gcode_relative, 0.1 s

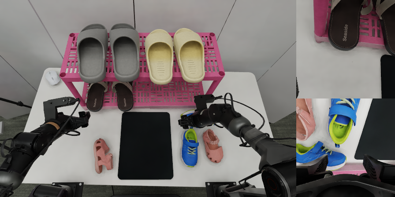R 280 -196 114, 20 20 -96, -17 97 17, 76. L 262 262 220, 64 -13 -76, 7 -97 22, 98. Camera 2 -3 866, 46 -1 -89, 0 -100 1

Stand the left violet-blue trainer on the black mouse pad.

T1 G91 G1 X-0.3 Y-5.2 Z0.5 A1.5 B1.8 C-3.5 S79.8
T2 G91 G1 X0.0 Y0.0 Z0.0 A0.0 B0.0 C0.0 S99.7
